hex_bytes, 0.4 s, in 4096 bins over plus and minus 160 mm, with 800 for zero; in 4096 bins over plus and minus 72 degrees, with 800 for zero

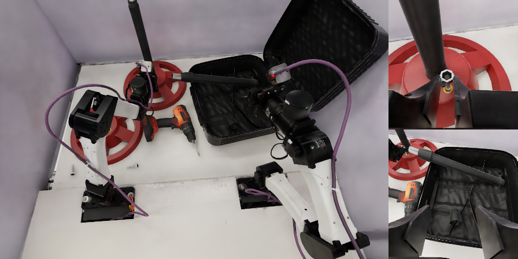R 179 540 425, -35 21 91, 93 1 36, 67. L -208 756 709, 13 9 99, 99 0 -13, 18. Camera 870, -2 87 49, 100 2 0

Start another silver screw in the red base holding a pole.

80080080080080080048C77F7EF80F8017FB800FFF
